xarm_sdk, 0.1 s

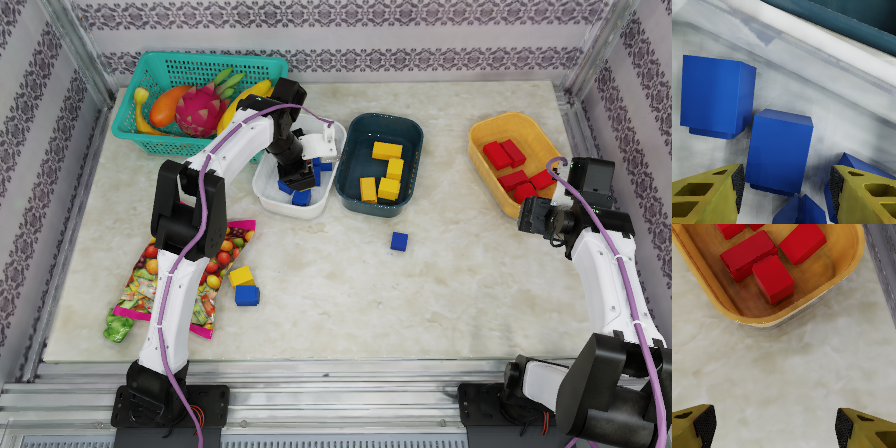R 299 -377 141, 53 -13 -83, -24 -97 0, 59. L 474 76 51, 14 -30 -94, -98 -17 -9, 45. Camera -167 2 953, 49 1 -87, 0 -100 -1
right.set_servo_cartesian([298.6, -377.0, 141.0, 179.7, -33.5, -13.6])
right.set_gripper_position(539)
left.set_servo_cartesian([473.9, 75.6, 50.9, -174.3, -18.7, -81.8])
left.set_gripper_position(409)

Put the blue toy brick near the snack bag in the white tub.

right.set_servo_cartesian([298.6, -377.0, 141.0, 179.7, -33.6, -13.6])
right.set_gripper_position(550)
left.set_servo_cartesian([476.0, 69.9, 53.8, -174.0, -20.1, -82.5])
left.set_gripper_position(418)
